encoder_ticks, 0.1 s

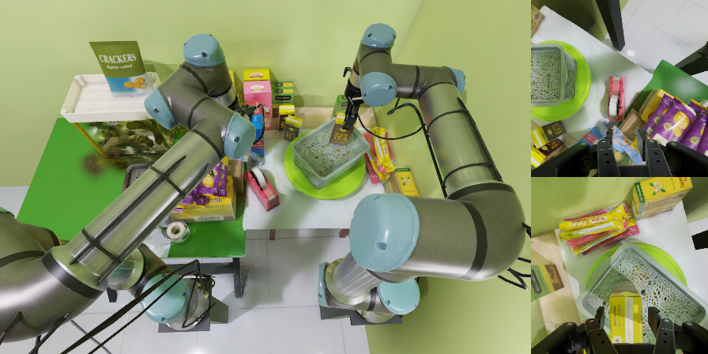R joints 82 -87 95 -98 -90 -82, 524 -246 277, 1 0 -100, -96 28 -1, 60. L joints 51 -101 99 -95 -94 -73, 414 113 343, 3 -12 -99, -54 83 -12, 35. Camera -83 43 1013, 48 -1 -88, -3 -100 -1
2978,1055,3131,930,1024,1116,60,2626,904,3179,967,976,1223,35

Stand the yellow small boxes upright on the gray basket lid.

2980,1055,3101,966,1021,1118,60,2626,904,3179,967,976,1223,35
